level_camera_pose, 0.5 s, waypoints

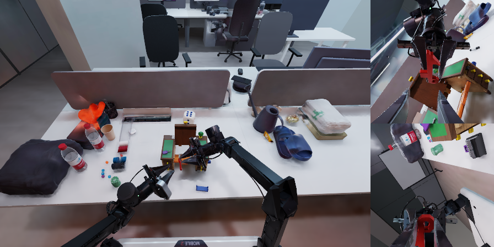R -5 634 384, -91 38 -17, 41 83 -37, 19. L -59 620 326, 75 -8 65, 42 83 -37, 35. Camera 865, 1 72 69, 100 -1 0
R499658346409538483541583463019 L485655332575492565542583463035

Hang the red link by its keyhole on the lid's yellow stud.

R499658346409538483541583463005 L494654339574492566542583463036
